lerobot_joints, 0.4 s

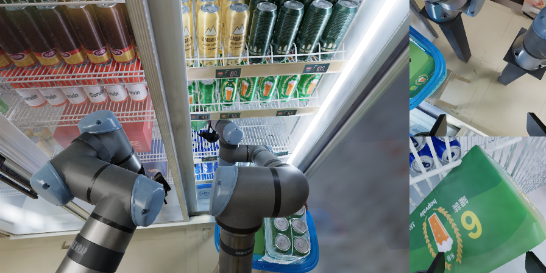R joints 88 -51 95 -196 -67 201, 821 -2 103, 82 37 -44, -12 86 50, 88. L joints 68 -112 103 -69 -108 128, 273 155 263, -30 -22 -93, -52 85 -3, 87. Camera 73 2 890, 60 0 -80, -1 -100 0
{"right_j1.pos": 88.0, "right_j2.pos": -51.0, "right_j3.pos": 95.3, "right_j4.pos": -196.1, "right_j5.pos": -66.8, "right_j6.pos": 201.4, "right_grip.pos": 100, "left_j1.pos": 68.1, "left_j2.pos": -111.9, "left_j3.pos": 103.0, "left_j4.pos": -69.5, "left_j5.pos": -108.0, "left_j6.pos": 128.3, "left_grip.pos": 100}

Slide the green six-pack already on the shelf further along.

{"right_j1.pos": 84.8, "right_j2.pos": -54.4, "right_j3.pos": 107.6, "right_j4.pos": -202.4, "right_j5.pos": -64.2, "right_j6.pos": 190.6, "right_grip.pos": 100, "left_j1.pos": 68.7, "left_j2.pos": -112.5, "left_j3.pos": 109.0, "left_j4.pos": -71.8, "left_j5.pos": -112.2, "left_j6.pos": 148.9, "left_grip.pos": 100}
